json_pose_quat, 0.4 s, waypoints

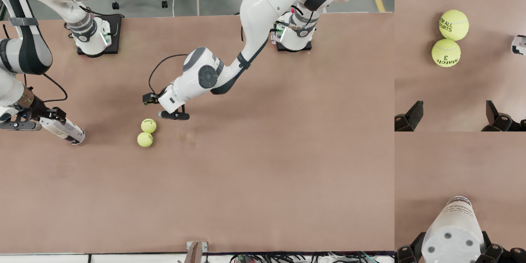R 516 -533 204, 0 0 -100, -1 -100 0, 75. L 428 -156 160, -14 -60 -79, 18 -80 58, 85. Camera 864 34 1031, -34 -2 -94, 1 100 -2
{"right": {"position": [0.516, -0.533, 0.204], "rotation": [0.001, 1.000, -0.005, -0.001], "gripper": 0.075}, "left": {"position": [0.428, -0.156, 0.160], "rotation": [0.313, 0.943, 0.063, -0.096], "gripper": 0.085}}

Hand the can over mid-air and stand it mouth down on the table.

{"right": {"position": [0.541, -0.558, 0.185], "rotation": [0.002, 1.000, 0.008, -0.003], "gripper": 0.034}, "left": {"position": [0.434, -0.158, 0.154], "rotation": [0.256, 0.966, -0.041, -0.004]}}
